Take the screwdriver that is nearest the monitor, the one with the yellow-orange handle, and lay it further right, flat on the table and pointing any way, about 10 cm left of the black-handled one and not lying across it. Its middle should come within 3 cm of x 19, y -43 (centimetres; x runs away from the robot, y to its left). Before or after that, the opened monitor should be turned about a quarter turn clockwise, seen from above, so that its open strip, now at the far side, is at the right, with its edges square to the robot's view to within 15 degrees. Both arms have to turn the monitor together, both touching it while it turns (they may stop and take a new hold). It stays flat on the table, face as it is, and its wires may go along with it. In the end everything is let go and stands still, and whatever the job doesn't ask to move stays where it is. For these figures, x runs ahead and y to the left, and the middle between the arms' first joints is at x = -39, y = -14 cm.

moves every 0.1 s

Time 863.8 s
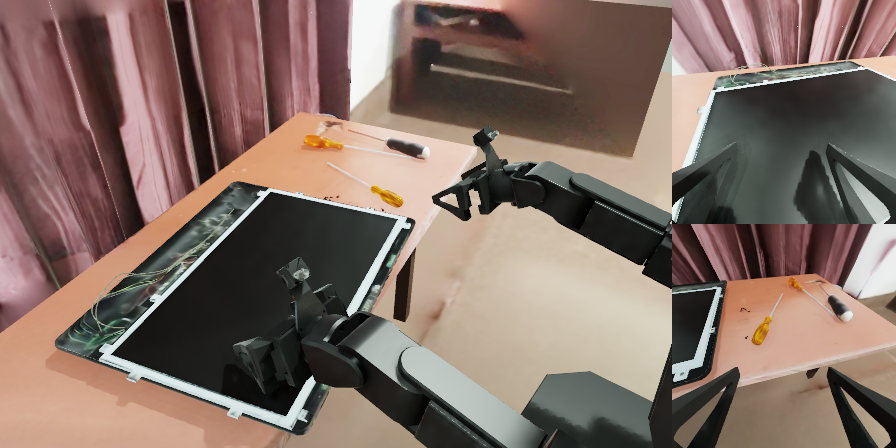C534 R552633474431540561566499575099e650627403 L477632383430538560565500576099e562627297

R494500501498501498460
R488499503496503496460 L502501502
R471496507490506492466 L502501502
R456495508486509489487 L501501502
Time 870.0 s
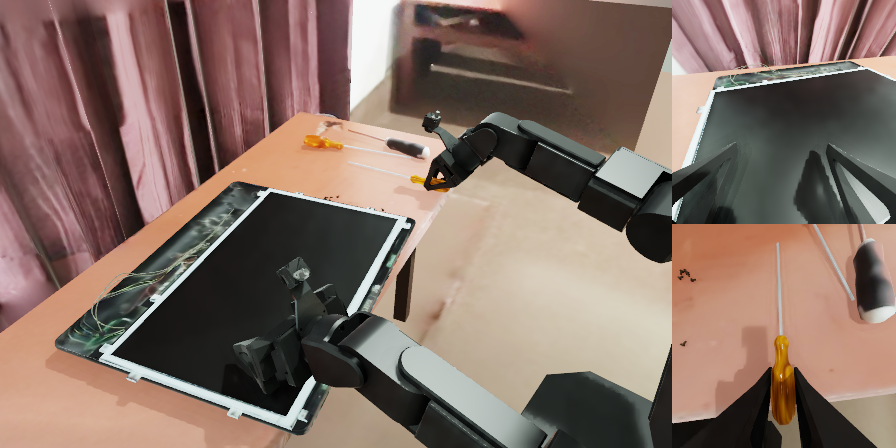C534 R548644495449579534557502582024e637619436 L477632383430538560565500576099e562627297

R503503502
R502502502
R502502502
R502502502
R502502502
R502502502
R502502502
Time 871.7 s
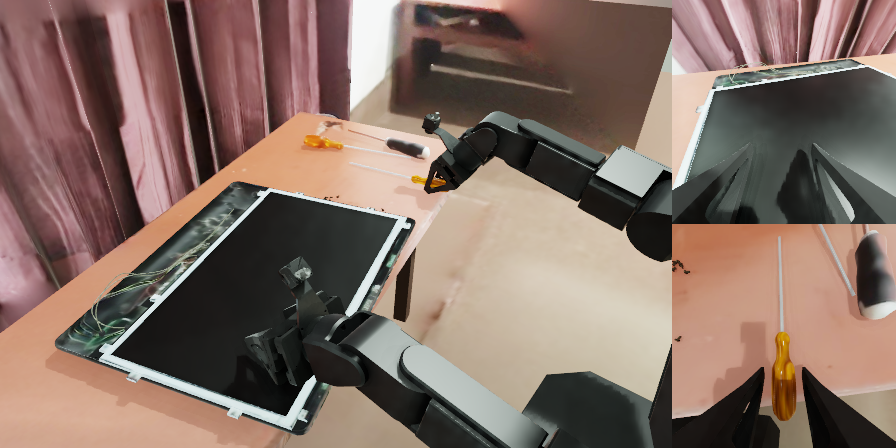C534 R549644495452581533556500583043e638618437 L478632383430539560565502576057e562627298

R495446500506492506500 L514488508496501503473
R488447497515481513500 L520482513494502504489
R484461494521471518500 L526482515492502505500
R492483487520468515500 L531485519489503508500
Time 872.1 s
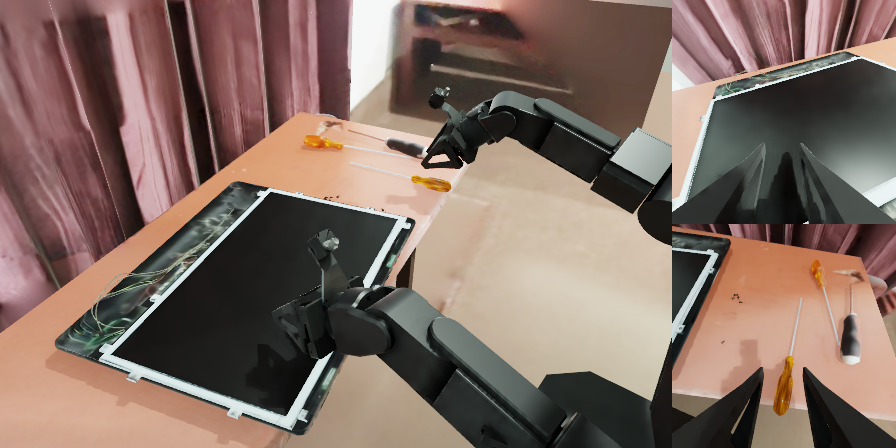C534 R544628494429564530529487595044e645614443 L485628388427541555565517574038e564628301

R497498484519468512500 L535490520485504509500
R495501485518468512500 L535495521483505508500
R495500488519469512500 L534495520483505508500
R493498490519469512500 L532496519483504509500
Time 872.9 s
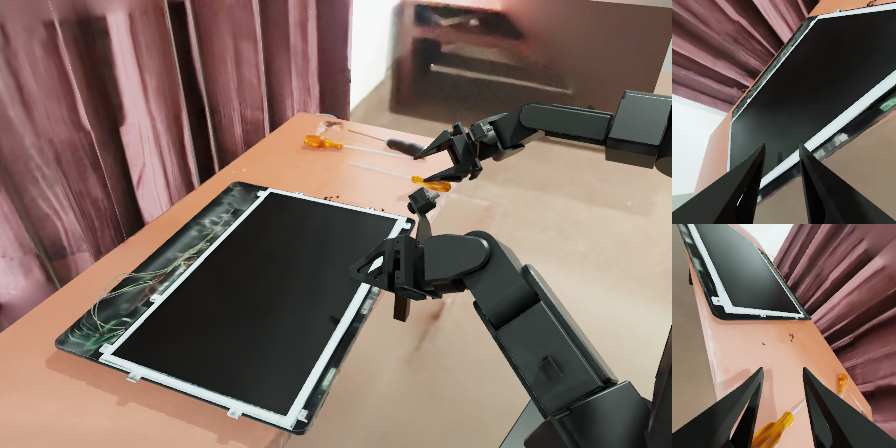C534 R539628483408527473462433564044e650595463 L509625401419545538559567546038e565629310

R489495486518468513500 L530501522482504508500
R489494487519468513500 L530502523482505508500e489500522
R489495489519469513500 L528501521482505509500e488500521
R488496487518468513500 L519505517482505510500
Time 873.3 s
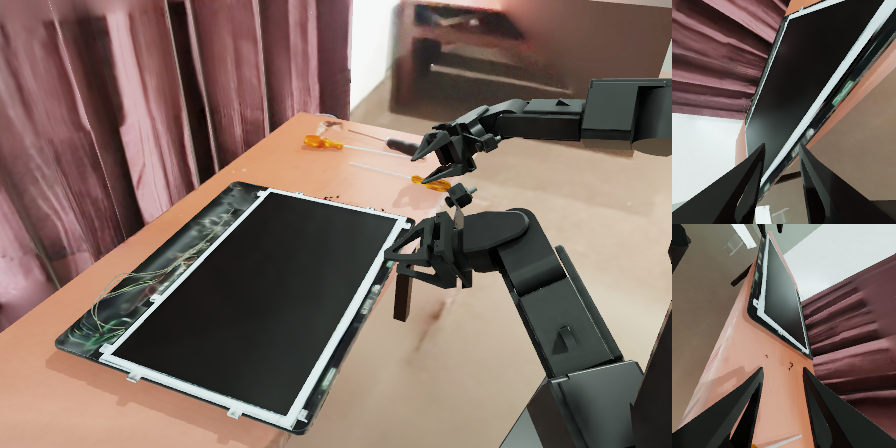C534 R538627479424525440456412519044e638588470 L520624408415543530551583524038e563629318

R484497483518468513500 L515511512483503508500
R484496484517469513500 L509515507484503508500
R486495487516470513500 L504516506487503507500
R485500486514475512500 L499515502488502506500e502500503
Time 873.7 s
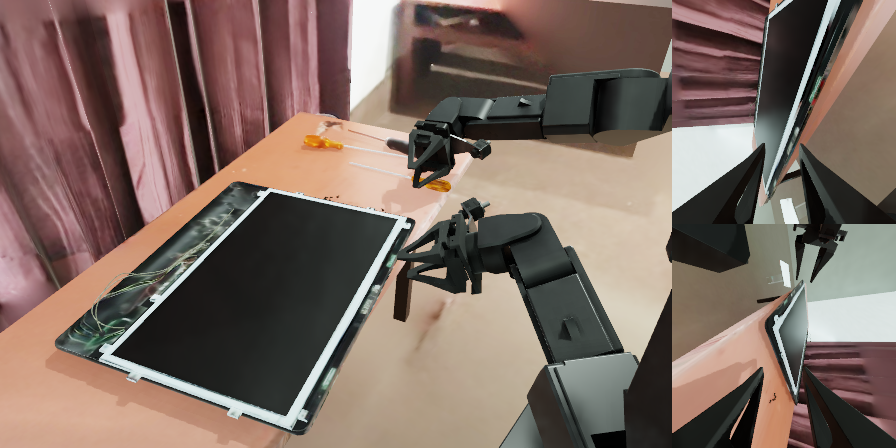C534 R535627473450532419474406479044e622584472 L524629410412540525542591505038e562629322

R484505483513478510500 L497516500489502505500e503500501
R488514479508486503500 L499514499492500503500
R489520479504493499500 L499513497492500503500
R492516477500496501500 L499511498494500502500
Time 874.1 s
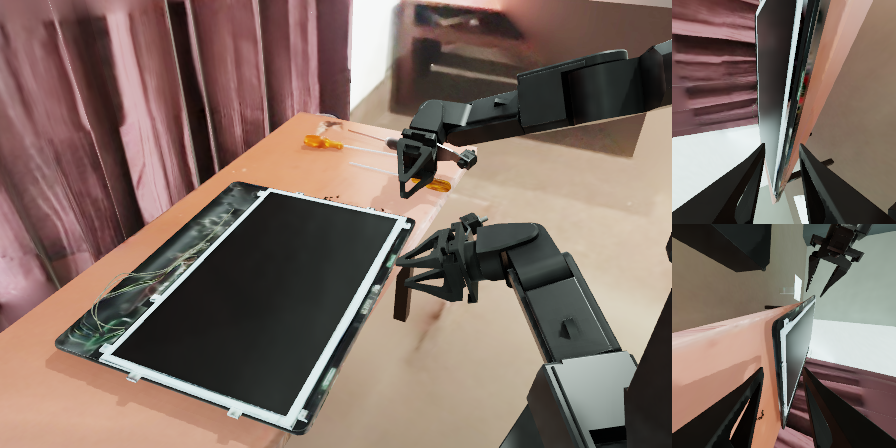C534 R531632468460538416484407466044e609577474 L524633411410538523538592495038e562629322

R494512479499497500500e488503495 L498507499496500502500
R496504486e492498498 L499505499
R496497492 L499503499e505500499
R493491496499498502500 L498502499e505500499
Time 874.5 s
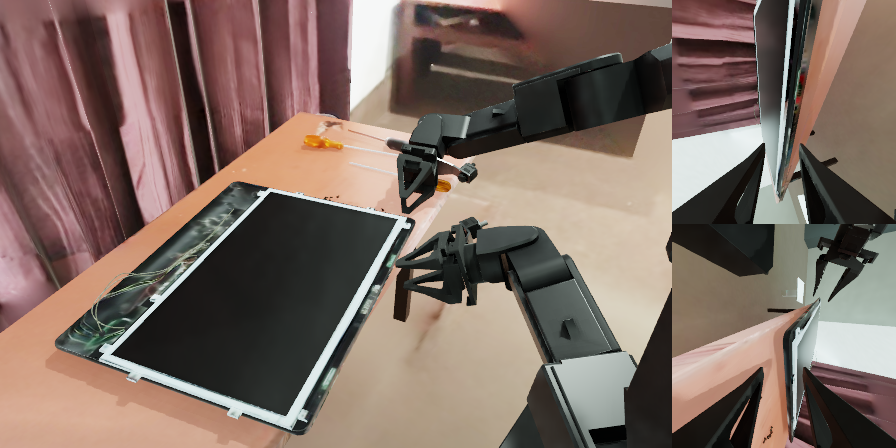C534 R531637466462539416482408465044e607578472 L524633411410537522536593493038e563629322

R492490494499498503500 L500503499
R492492493499498503500 L500505497
R493492492498498503500 L500505497
R493493493 L499503497
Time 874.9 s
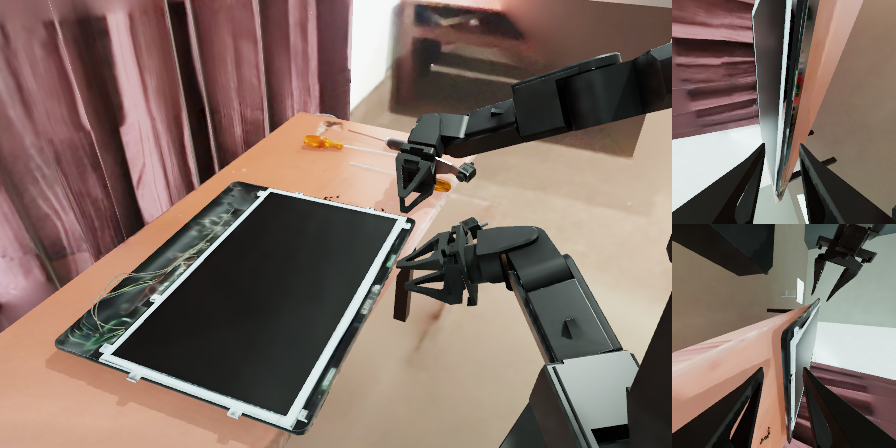C534 R530636465462539416483408465044e606578472 L524634411410537522537593492038e563629323

R496494496 L499501498
R498495498
R499497499
hold
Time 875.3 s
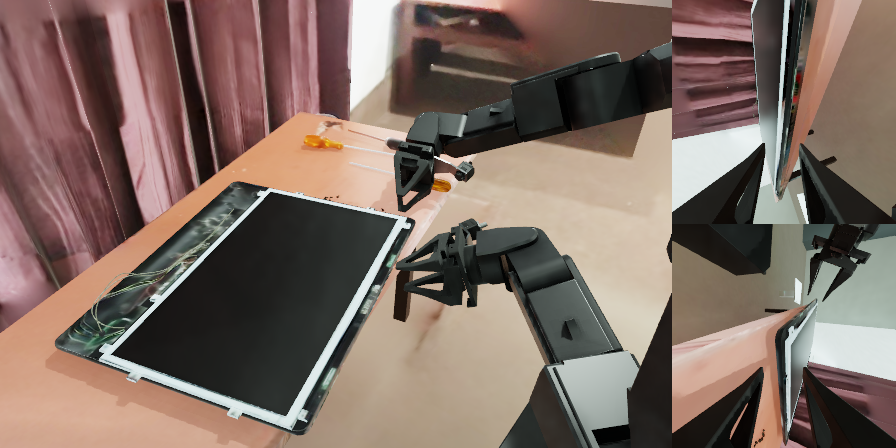C534 R530635464462537415484407466044e606578472 L524634411410537522537593492038e564629322

hold
hold
R496499500500499500494 L495502501
R491498501500499500494 L491505501
R488498502 L487508502
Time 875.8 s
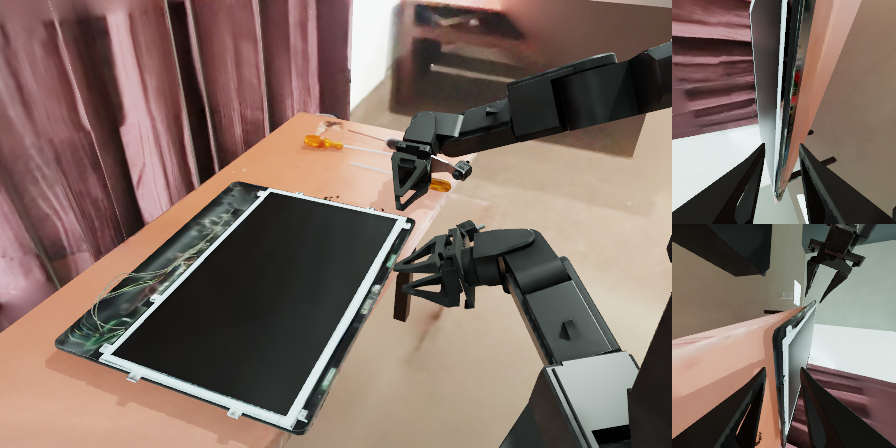C534 R528634464464537414486407466038e604578472 L523635411410538522537593492038e563629322

R490498502 L485509503500499500500
R496504500 L482507504
R497508496e490497497 L481506504
R496511491e489498496 L480505504
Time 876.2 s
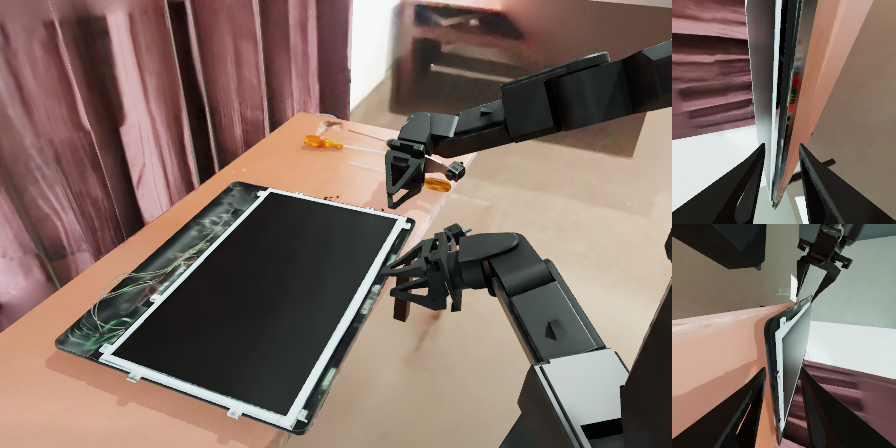C534 R525634463461534414487406468038e601577471 L518638412410538521538592493038e561629324

R498516488503498496500 L479505503
R496513486502499498500 L479503502
R497511484 L480502502
R498510483 L485501502
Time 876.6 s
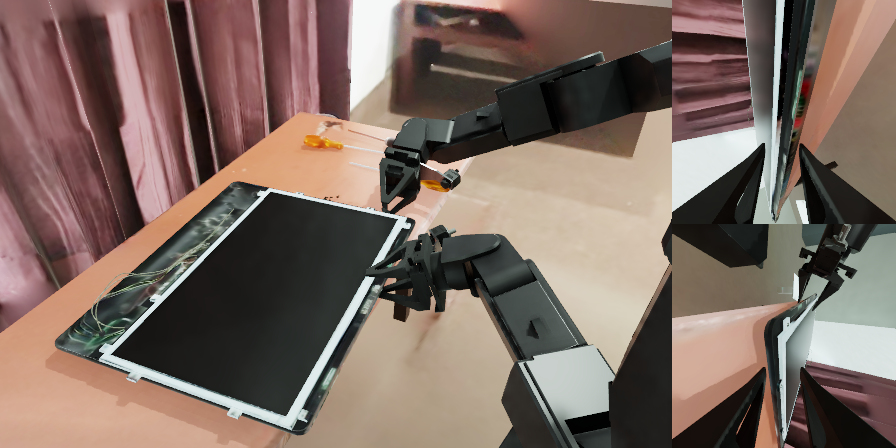C534 R522636459461536415486407467038e598577470 L513639413410538521538592493038e558629325

R499510482500497498500 L488500501
R501510484500498498500 L492500500
R501510483500497498500 L493500500
R502508484500496499500e495500498 L493500500e488498500
